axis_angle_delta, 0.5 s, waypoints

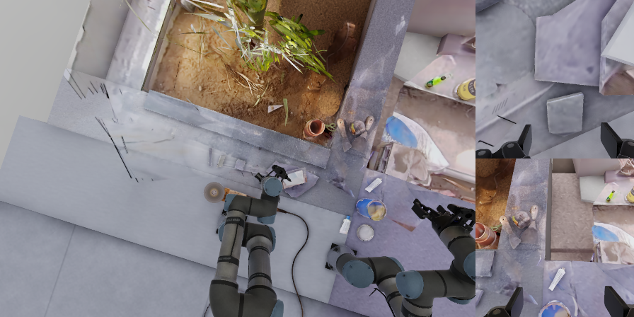R 379 -360 425, 50 1 -87, 2 -100 0, 87. L 268 202 55, 0 0 -100, -42 -91 0, 77. Camera 282 353 1422, 5 2 -100, 30 -95 0

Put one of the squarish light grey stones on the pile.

right gripper: 8.8
left position: -0.2 0.0 -4.3; rotation: -0.01 0.09 -1.00 0.1; gripper: 7.2
